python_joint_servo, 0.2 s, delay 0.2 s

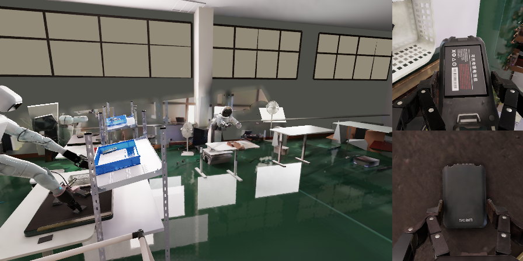R joints 78 -70 -90 39 -78 -32 43, 500 -92 45, 29 37 -88, 80 -60 0, 59. L joints -31 27 31 -66 39 16 -109, 508 440 193, 79 -14 -60, 61 4 79, 70. Camera 898 -1632 938, 32 92 -21, 95 -33 0
right.servo_j([1.366, -1.226, -1.566, 0.682, -1.354, -0.567, 0.742])
right.gripper.move(0.059)
left.servo_j([-0.533, 0.475, 0.548, -1.158, 0.682, 0.285, -1.906])
left.gripper.move(0.070)

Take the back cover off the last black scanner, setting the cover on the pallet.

right.servo_j([1.356, -1.242, -1.562, 0.662, -1.351, -0.559, 0.747])
right.gripper.move(0.074)
left.servo_j([-0.393, 0.727, 0.254, -0.882, 0.392, 0.501, -2.058])
left.gripper.move(0.045)
